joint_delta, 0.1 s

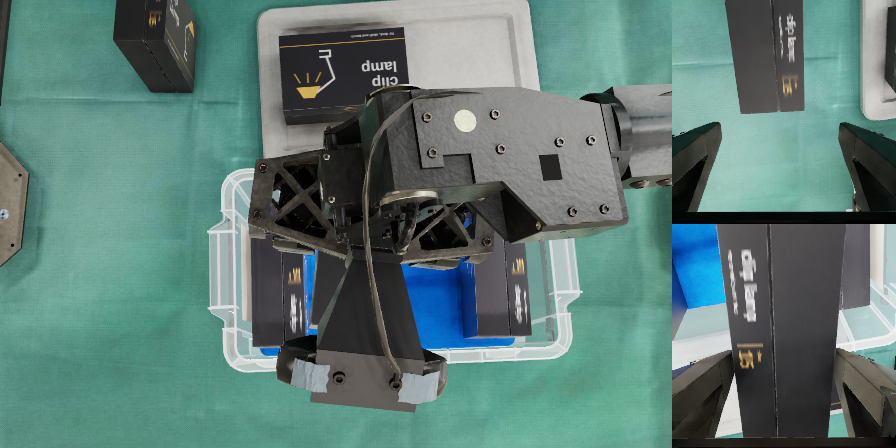R joints 7 20 -33 0 99 -77, -62 0 278, -1 8 -100, 9 99 8, 52. L joints 38 -9 16 -1 82 -50, 186 209 222, 1 -4 -100, -5 -100 4, 64. Camera -153 9 790, 18 1 -98, 1 -100 -1

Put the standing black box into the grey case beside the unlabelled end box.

R511515553505481432459 L518531532501461478501
